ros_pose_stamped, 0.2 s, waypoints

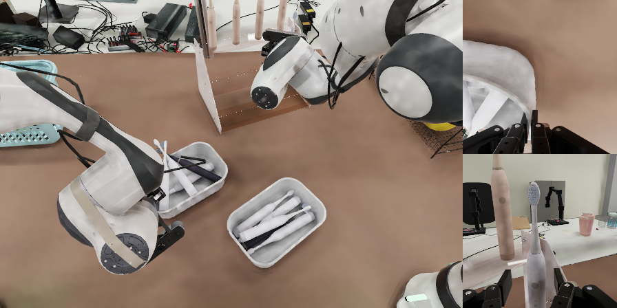R 749 -277 199, 92 -33 -20, -33 -94 1, 54. L 266 153 62, 65 18 -73, -52 81 -27, 7. Camera -111 -69 769, 59 -1 -80, -2 -100 0
right_pose: {position: {x: 0.7485, y: -0.2769, z: 0.1995}, orientation: {x: 0.765, y: -0.127, z: 0.622, w: 0.110}}
right_gripper: {position: 0.0539}
left_pose: {position: {x: 0.2663, y: 0.1527, z: 0.0620}, orientation: {x: -0.308, y: 0.879, z: -0.024, w: 0.364}}
left_gripper: {position: 0.0075}

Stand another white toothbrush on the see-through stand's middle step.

right_pose: {position: {x: 0.7088, y: -0.2659, z: 0.2095}, orientation: {x: 0.769, y: -0.131, z: 0.616, w: 0.108}}
right_gripper: {position: 0.0540}
left_pose: {position: {x: 0.2662, y: 0.1526, z: 0.0621}, orientation: {x: -0.314, y: 0.877, z: -0.021, w: 0.362}}
left_gripper: {position: 0.0000}
